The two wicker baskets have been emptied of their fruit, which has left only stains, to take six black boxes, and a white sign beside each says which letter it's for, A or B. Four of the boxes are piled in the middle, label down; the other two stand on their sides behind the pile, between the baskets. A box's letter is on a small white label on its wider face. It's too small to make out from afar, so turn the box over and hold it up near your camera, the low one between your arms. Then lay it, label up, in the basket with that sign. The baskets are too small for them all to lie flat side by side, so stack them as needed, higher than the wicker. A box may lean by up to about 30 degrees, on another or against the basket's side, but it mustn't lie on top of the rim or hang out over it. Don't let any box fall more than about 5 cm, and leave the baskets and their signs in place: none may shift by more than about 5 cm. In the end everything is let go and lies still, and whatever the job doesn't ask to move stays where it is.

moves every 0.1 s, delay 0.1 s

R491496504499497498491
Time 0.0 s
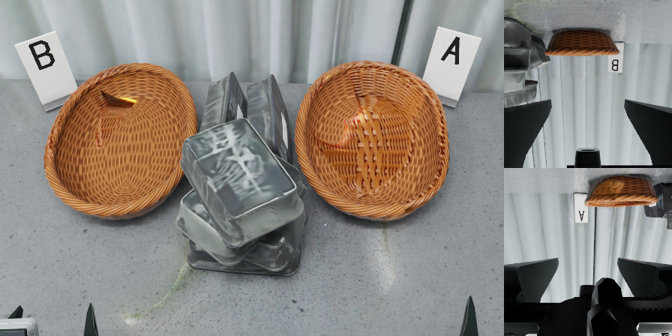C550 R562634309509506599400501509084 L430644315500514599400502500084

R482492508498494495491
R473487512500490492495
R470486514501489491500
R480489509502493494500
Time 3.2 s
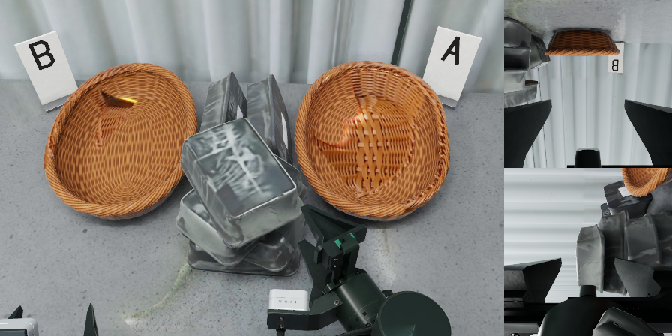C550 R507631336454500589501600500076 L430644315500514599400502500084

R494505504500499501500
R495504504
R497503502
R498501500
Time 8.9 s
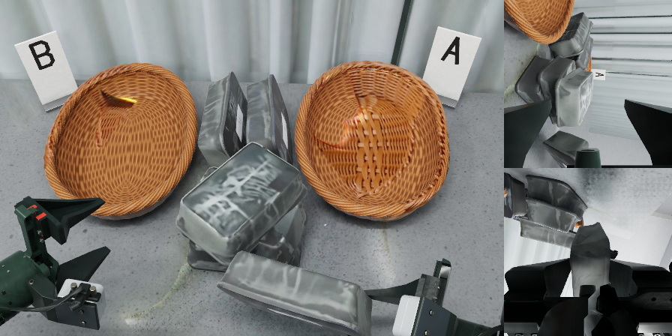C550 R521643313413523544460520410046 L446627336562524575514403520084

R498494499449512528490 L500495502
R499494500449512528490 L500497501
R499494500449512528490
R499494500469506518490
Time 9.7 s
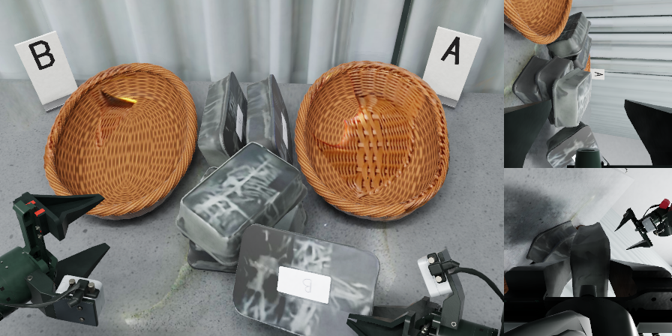C550 R521644312413523543455428447046 L446626336562524574514403520084

R499494501504498500490
R499494501504499500490
R499496500503499500490
hold
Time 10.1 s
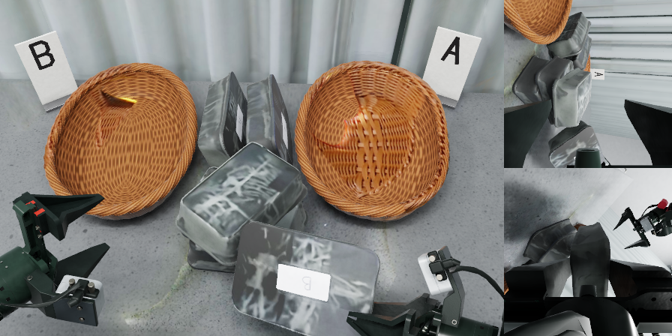C550 R520643312412521543456429445046 L446626336562524574514403520084

hold
hold
R497489503500498502490 L504499499502504501500
R493478507499496505490 L508498499505507502500
R488470511497495508490 L512496499508511503500
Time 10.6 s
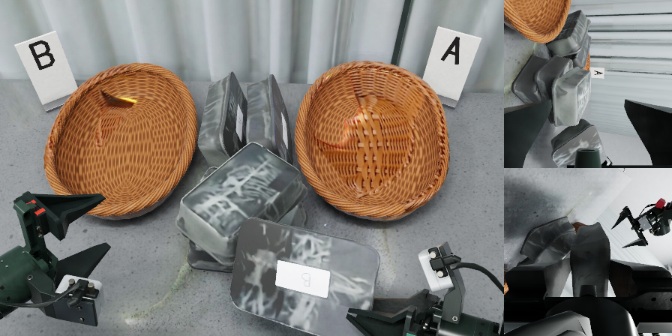C550 R520640313411520542457430443046 L447626336564524573514403519084

R486470514495494510490 L514494499511514503500
R490479511495496508490 L511495499509511503500
R488481514494495508490 L512494499510511503500
R483480519492492510490 L515494499512513503500
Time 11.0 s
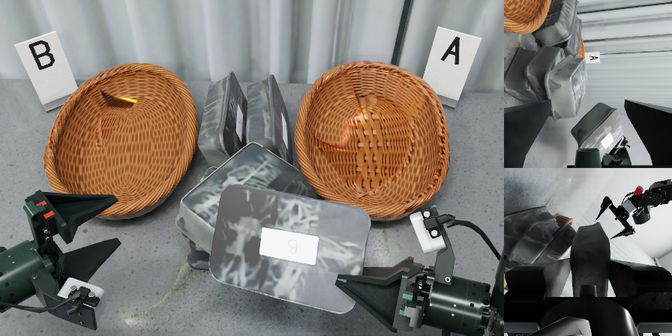C550 R515630318407512535469423443046 L451625336574519565518402507084

R486483516494494508490 L513495499510511502500
R485487517493494508490 L513494498511512502500
R481489522490492510490 L516493498513514502500
R487493517492494507490 L519493498515516501500
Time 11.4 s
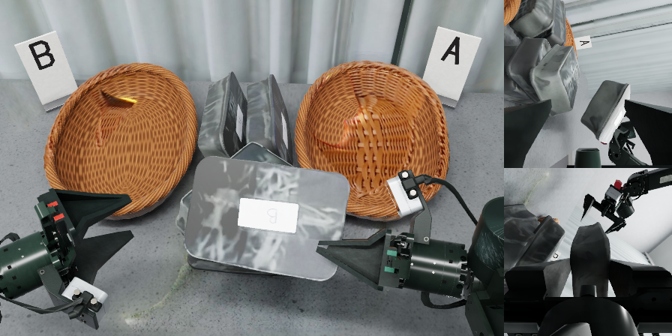C550 R509625325403504525484416448046 L456623335583513555520402492084

R495495506496498503490 L519493498516517500500
R499498501 L520492498515516500500
R500501502 L520492498515516499500
R500501502 L523493500512513499500
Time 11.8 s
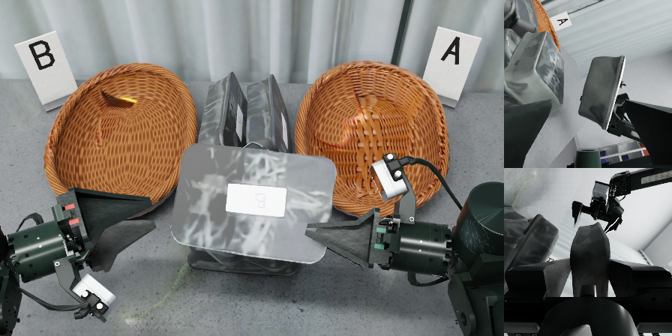C550 R506623327402501520489414451046 L463621335593504537516406471084

R500501502 L525494501510510499500
R500501502 L526495503506505499500
L522497504503502499500
L517498506
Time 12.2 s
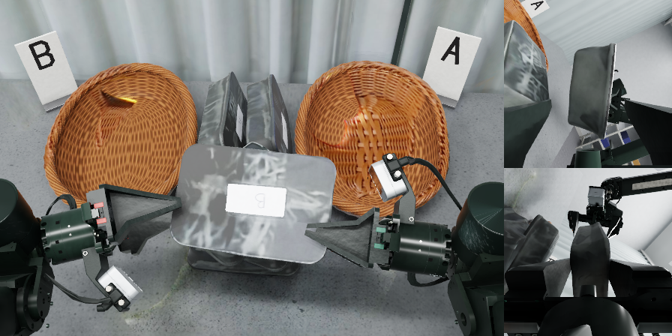C550 R506623327402501520489413452046 L472619335597499525510409459084

L512500506
L510501505
L509501505
L508501504
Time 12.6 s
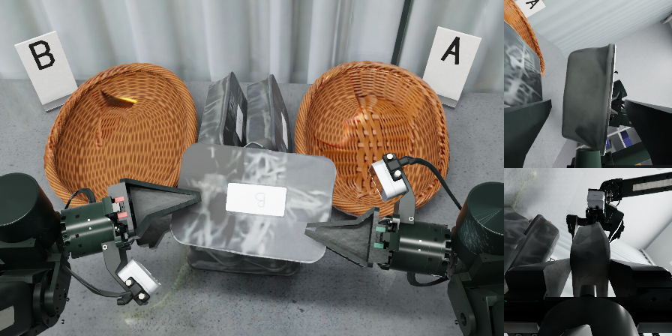C550 R506623327402501521489413452046 L477618336597499524509410458084

L508502504
L508502504
L508502505
L506502504
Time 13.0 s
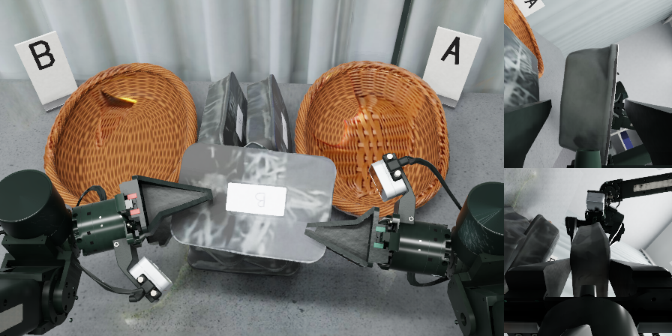C550 R506623327402501521489413452046 L480618337597499525509409459084

L503502503500499500460
L501502502500499500460
L501502502500499500460
L501501502500499500460
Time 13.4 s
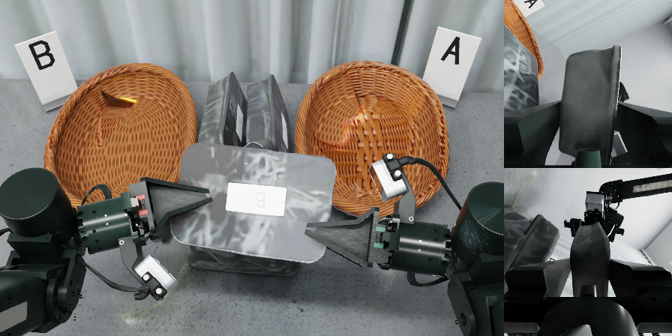C550 R506623327402501521489413452046 L481618337597499525509409459051

L501501502500499500460
L501501501500499500460
L501501501500499500460
hold
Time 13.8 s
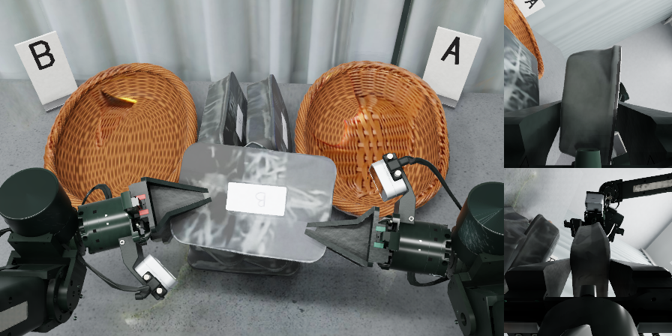C550 R506623327402501521489413452046 L481618338597499525509409459051

hold
hold
hold
R500500500501500500535
R501500500501500500535
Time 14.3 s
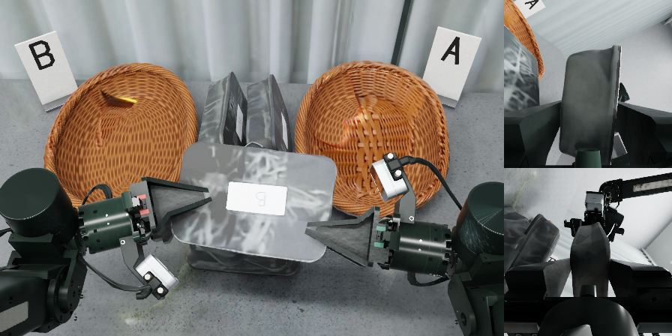C550 R506623327402501521489413452048 L481618338597499525510409459051

R508500498501500500529
R514501497500500500510 L499499499500501500460
R523501496499502500505 L494500506499497501460
R529499495500503499500 L490500513498492502460
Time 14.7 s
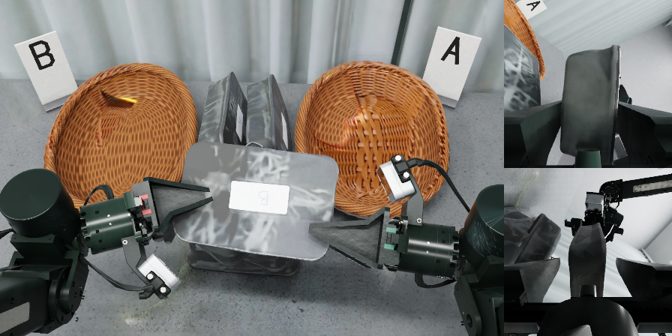C550 R510624327402501522489413452080 L481619338596499527510409460050

R533500496499507498500 L485499522497486503490
R534503497498509497500 L482497527496483504490
R532505501498513497500 L479498530495481504490
R530507503497516496500 L478499531494481503490
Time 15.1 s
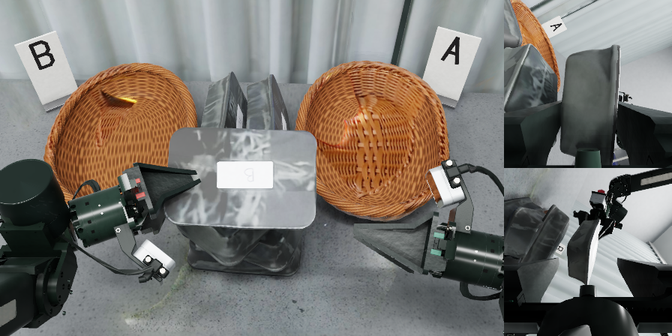C550 R522624326405503532481413454083 L476619346590505543521408468050

R529506506497518495500 L477500531494480503490
R529506507497519495500 L477499531495480503490
R528507507496519495500 L477498531495480502490
R528506507496519496500 L477498531494480502490
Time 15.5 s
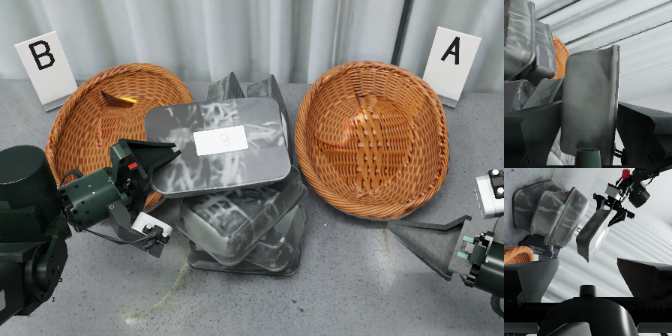C550 R533625328415510552466414462083 L467621358576514564532407483049

R529506507496519496500 L478501530493480501490
R530506507496520496500 L478503530493480501490
R530505507496520496500 L480505529493481500490
R530505506495520497500 L480504528494481500490
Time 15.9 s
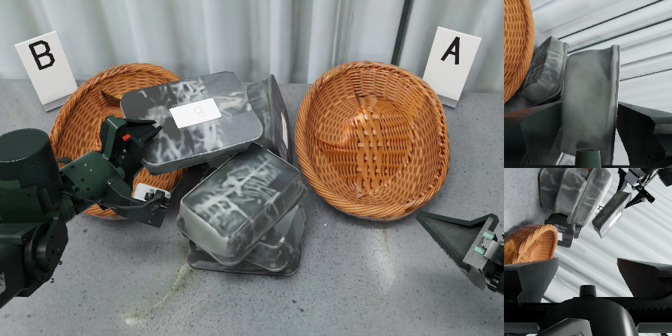C550 R543627330432517571454415476083 L459623369556523580537407501049

R519504504496512498500 L481506527494480500490
R508502501498505500500 L481506526494480500490
R502500500 L481507526493480499490
L480508526493481498490
